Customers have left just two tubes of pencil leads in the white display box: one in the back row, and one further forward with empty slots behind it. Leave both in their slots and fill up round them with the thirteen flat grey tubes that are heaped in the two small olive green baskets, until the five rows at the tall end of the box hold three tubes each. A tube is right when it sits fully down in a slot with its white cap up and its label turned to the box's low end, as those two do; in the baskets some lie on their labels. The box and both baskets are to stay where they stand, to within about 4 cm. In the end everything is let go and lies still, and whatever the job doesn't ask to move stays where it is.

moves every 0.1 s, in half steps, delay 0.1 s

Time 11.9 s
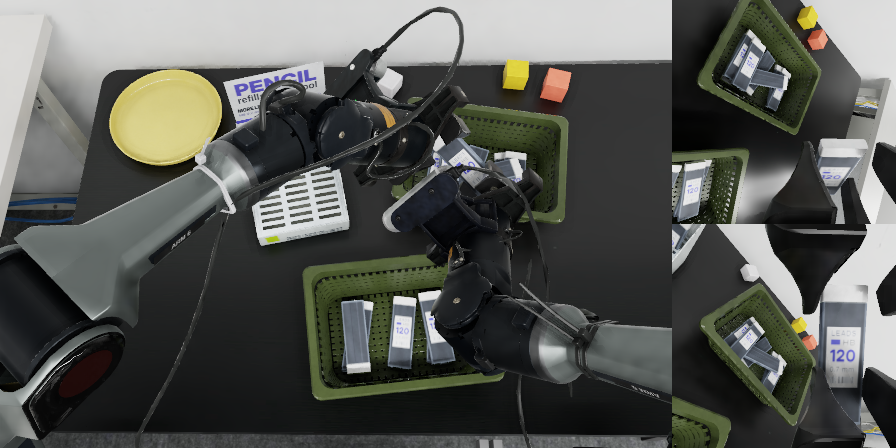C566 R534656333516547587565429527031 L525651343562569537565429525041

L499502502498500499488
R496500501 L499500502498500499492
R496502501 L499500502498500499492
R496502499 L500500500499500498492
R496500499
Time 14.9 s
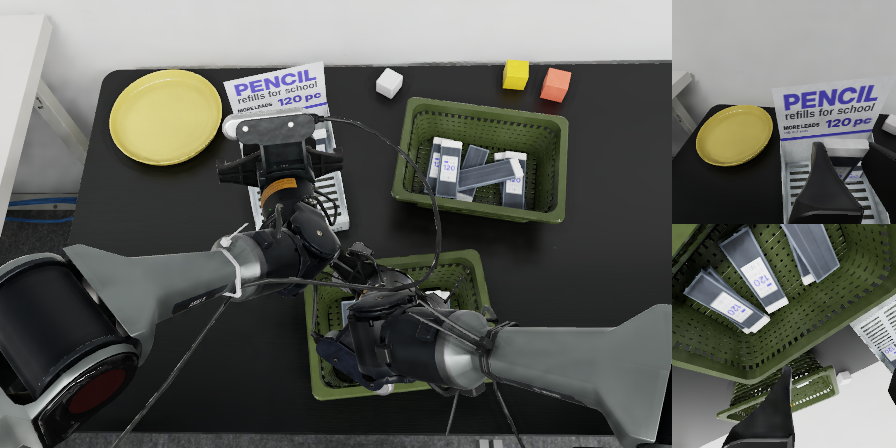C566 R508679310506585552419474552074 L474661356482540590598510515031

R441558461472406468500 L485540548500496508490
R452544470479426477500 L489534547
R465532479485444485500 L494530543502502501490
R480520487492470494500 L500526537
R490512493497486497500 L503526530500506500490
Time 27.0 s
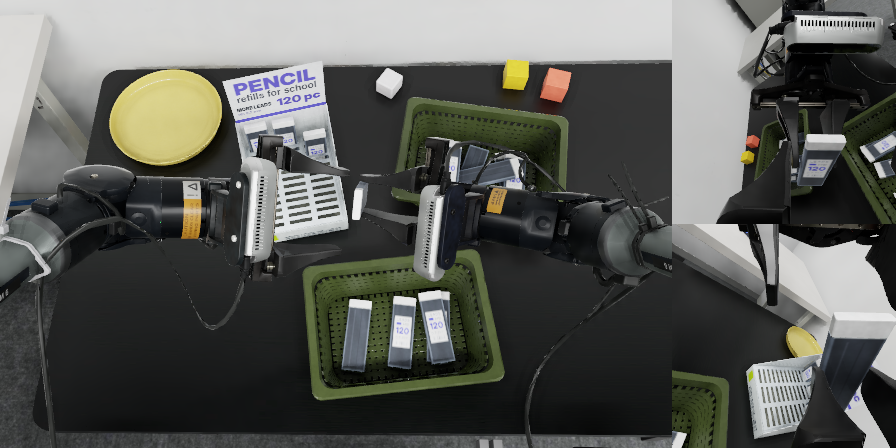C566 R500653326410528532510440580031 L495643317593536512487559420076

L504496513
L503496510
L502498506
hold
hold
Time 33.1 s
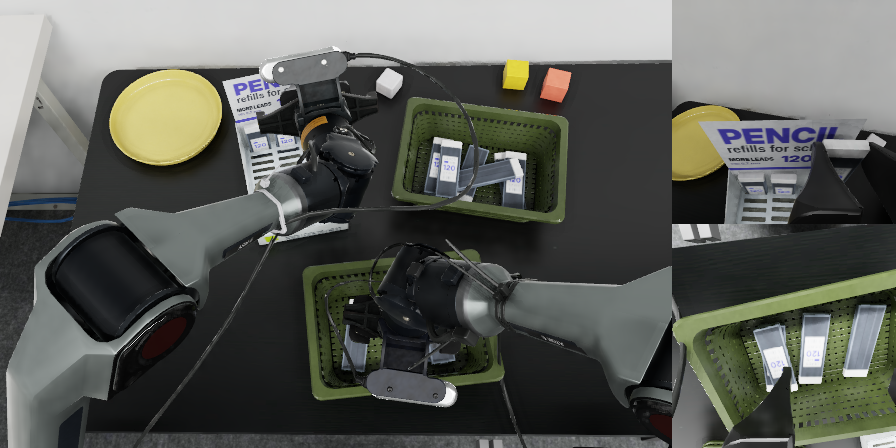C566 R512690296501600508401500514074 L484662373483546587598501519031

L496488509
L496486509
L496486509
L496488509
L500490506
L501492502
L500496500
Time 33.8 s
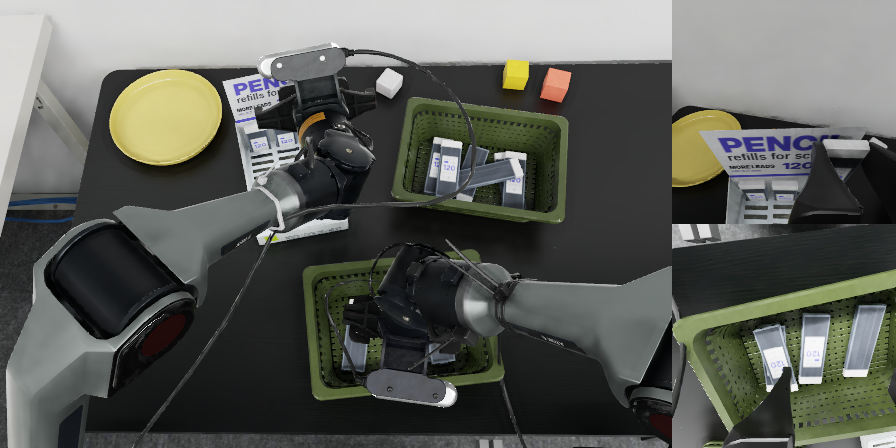C566 R512690296501600508401500514074 L484661374483545588598502518031

hold
hold
R500514500500500500473 L498500501
R502528501500500500473 L496502501
R502556501500500500487 L493506504
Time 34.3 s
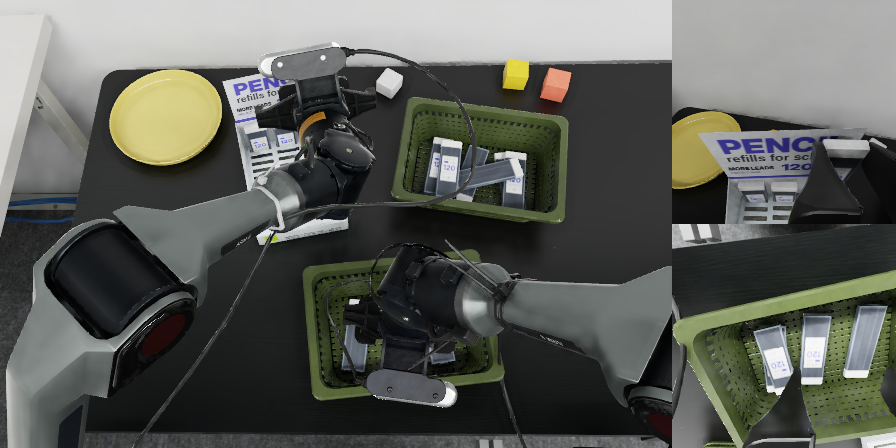C566 R513691295501600507401500514055 L484661375483544588598502518031

R502578501 L491512507501498498490
R501578502 L491518505
R501570502 L492524502
R499552504 L496538499
R501538504 L498546499
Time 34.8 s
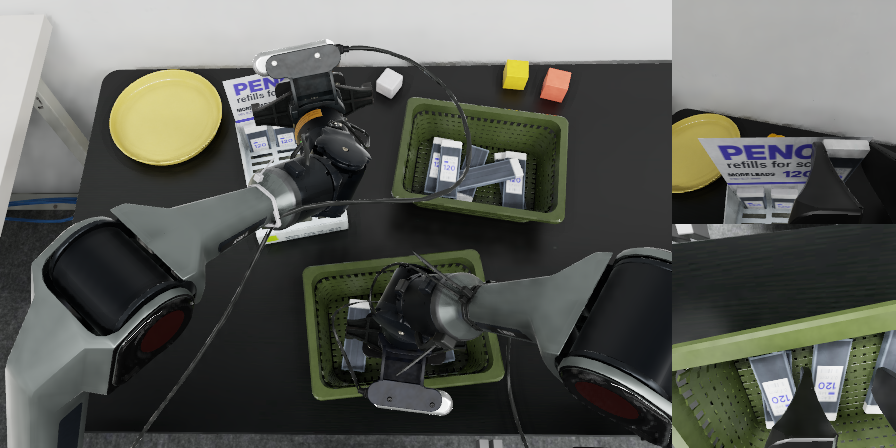C566 R513704295502600506401502513048 L483660376484543589598499518031

R501528502 L499552496498498507490
R501524502 L501554496498498509490
R501522502 L501552496499498511490
R502520501 L500544494499498511490
R502516501 L504536493499498511490
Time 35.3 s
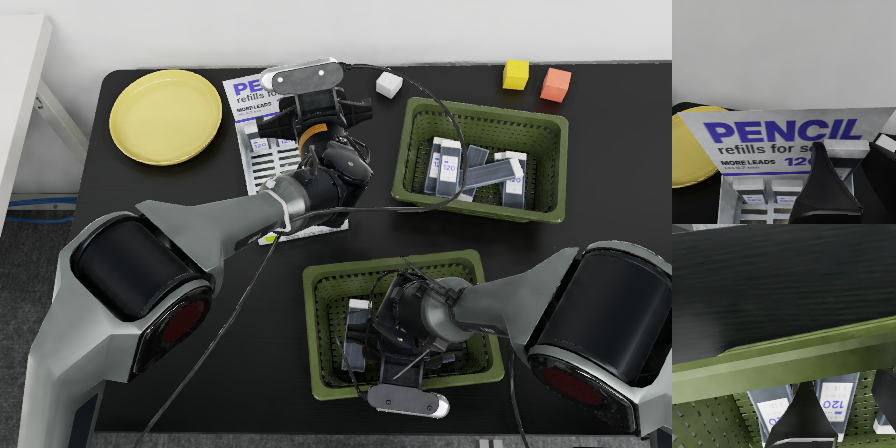C566 R513710295502600506401501514048 L483669376482543588598502519031

R502514501 L506530492501498510490
R502510501 L506522492502498508490
R502506501 L505512494502498506490
R502504501 L503506497
R502504501 L501504498
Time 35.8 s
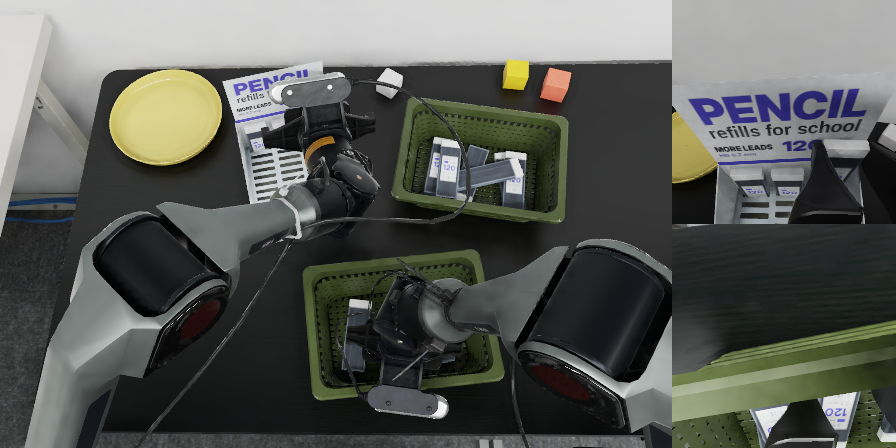C566 R513712295502600506401501514048 L483674375481543588598506518031

L499504496
L499506496
L499506496
L501504496
L501504498
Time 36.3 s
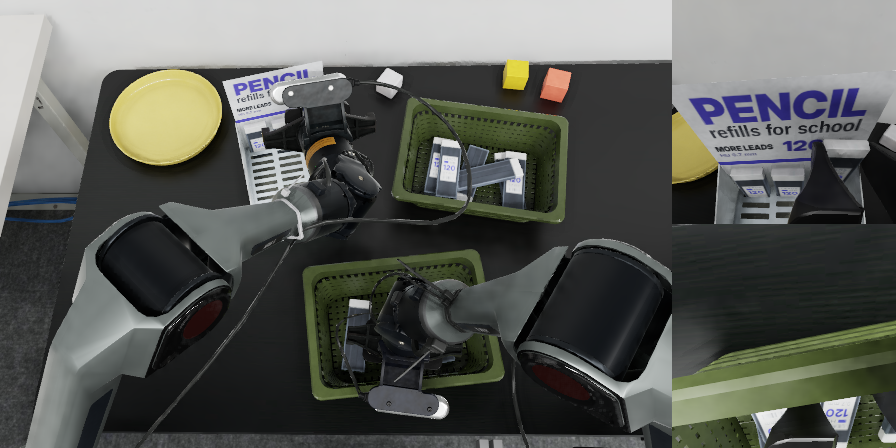C566 R513712295501600507401500514048 L483674375480542588598507519031

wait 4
L500502500
L500504500
L502510499
L504516501
L504514501
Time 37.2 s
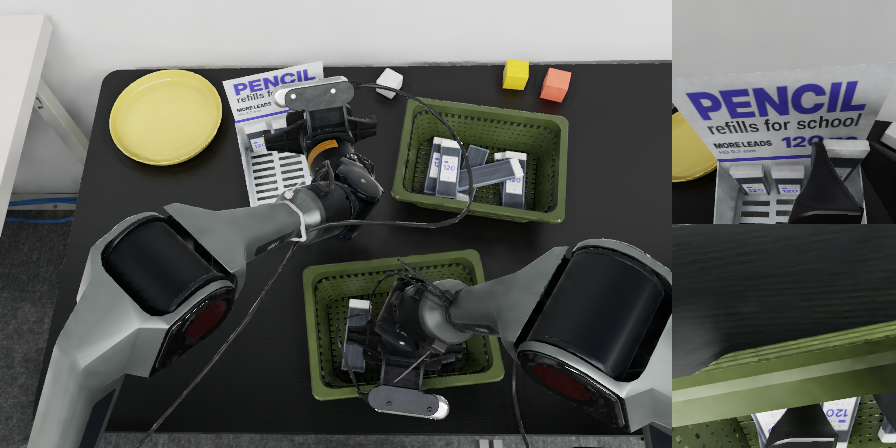C566 R513712295501600507401500514048 L484675375479542588598508519031

L502510501500500500490
L503506503
L503504503502502501490
L503504503
L506506505
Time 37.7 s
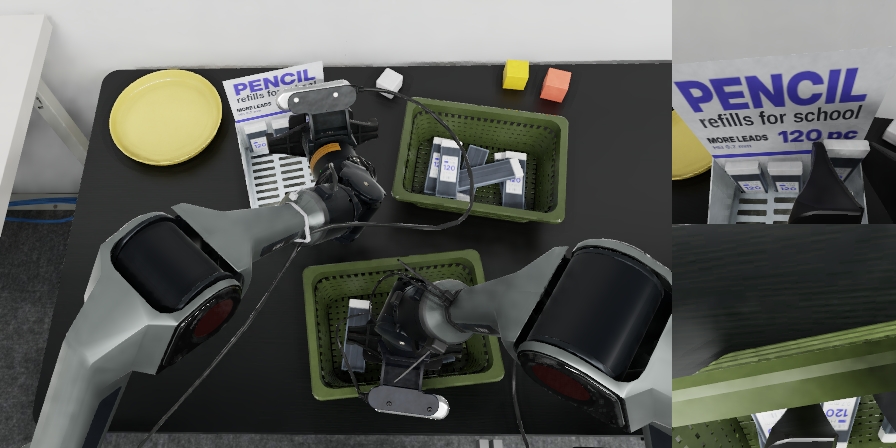C566 R513712295501600507401500514048 L484677375479542588598509519031

L506506505
L507504504
L507500502502500499490
L504500501
hold
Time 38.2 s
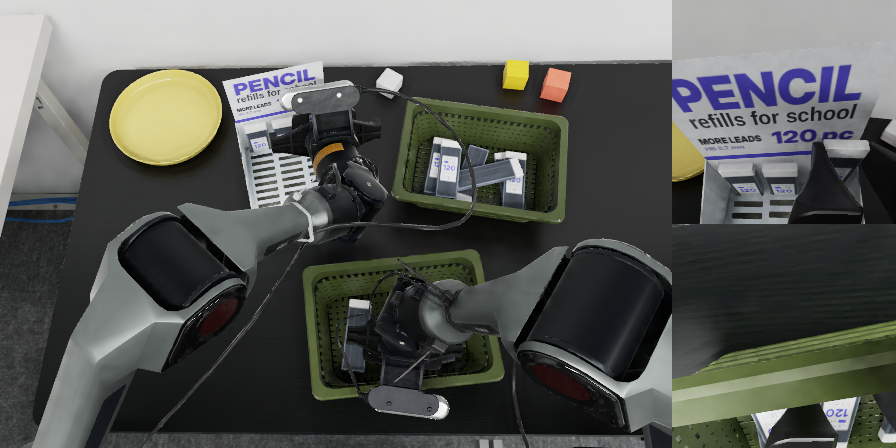C566 R513712295501600507401500514048 L485678376479541589598509519031

L500502500
L501504502
L500508500
L498508501
L498506501
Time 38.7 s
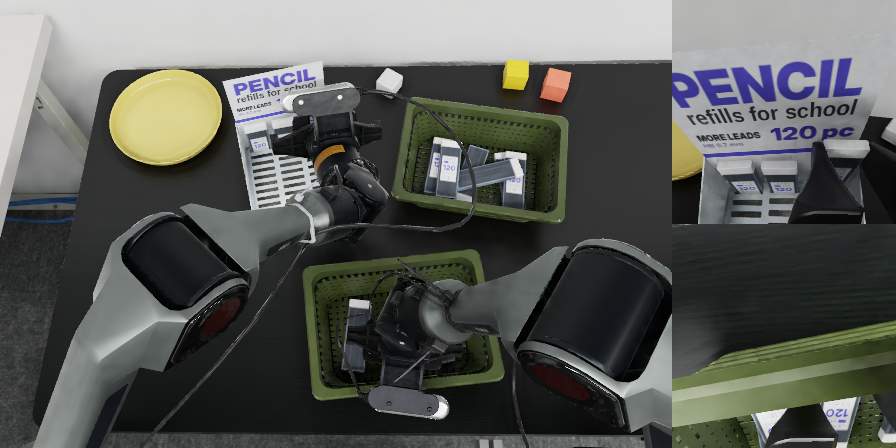C566 R513712295501600507401500514048 L485679376479541589598509519031

L498504501
L498504501
hold
hold
hold
hold
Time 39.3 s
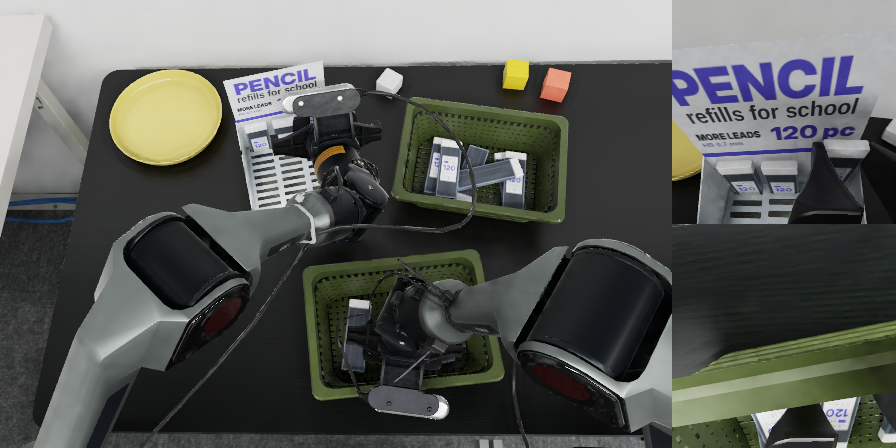C566 R513712295501600507401500514048 L485679376479541589598509519031

L498504501
hold
R502500499500500500474 L496504499499500498490
R502500499500500500474 L494502500499502496490
R500500500500500500486 L490504501499502490490
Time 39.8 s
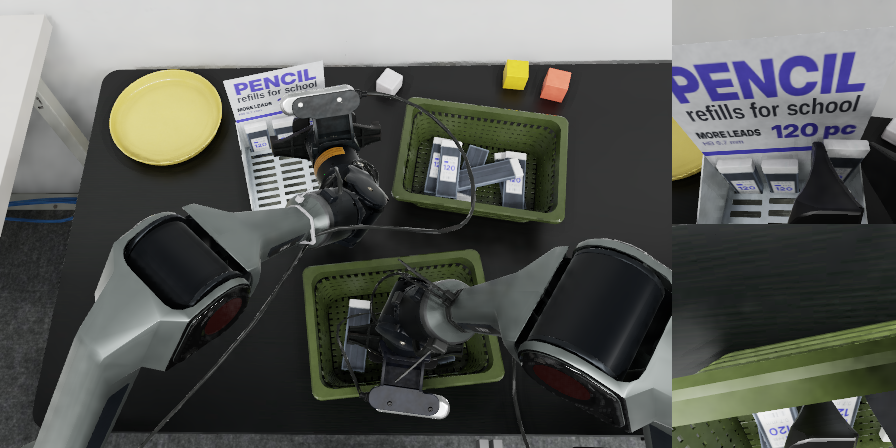C566 R513712295501600507401500514034 L485680376479541589598508519031

R499500498500500500491 L488502501502502485490
R499496498500500500491 L488502501503500482490
R499492498500500500491 L490504501504500484490
R498468501 L494504502501500489490
R497444503 L497504503500500494490
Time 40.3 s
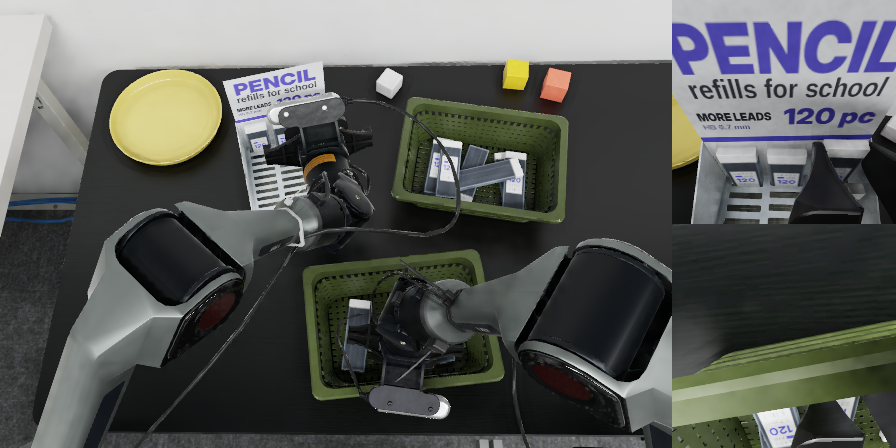C566 R513712295501600507401500514031 L483683375483542589598500519031

R497408503 L499498502501500498514
R496384501 L499496502501500498508
R500366508505496496490 L501492496
R506358513509492493490 L500488492
R532370541526482480490 L507466473499502498500
